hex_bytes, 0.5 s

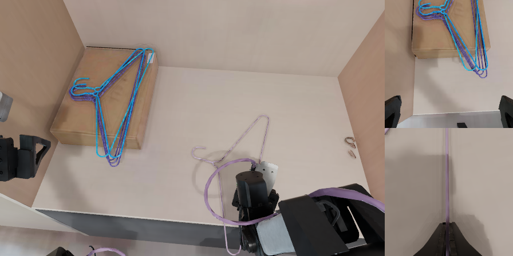R 174 691 235, 23 71 67, 95 0 -33, 3. L -311 407 218, 10 74 66, 99 -1 -13, 89. Camera 705, 0 85 52, 100 0 0

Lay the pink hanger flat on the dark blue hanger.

AAB5F75C081E8057BCFFF800800800800800800000
